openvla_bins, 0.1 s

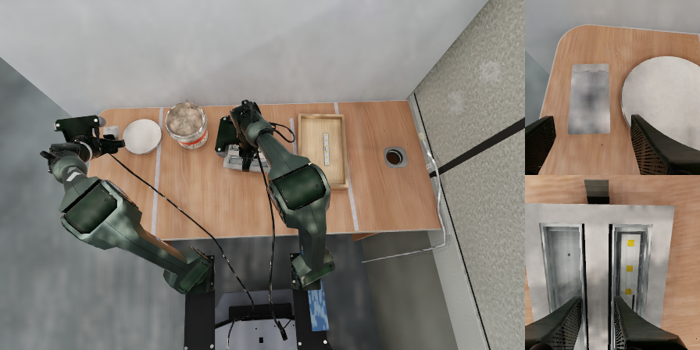R -38 -66 877, 0 35 94, 11 -93 35, 25. L -483 -100 861, -11 -29 95, 99 -14 7, 63. Camera 850, 1 -33 -94

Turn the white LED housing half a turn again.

128 128 126 127 128 127 0 128 127 129 128 128 128 164
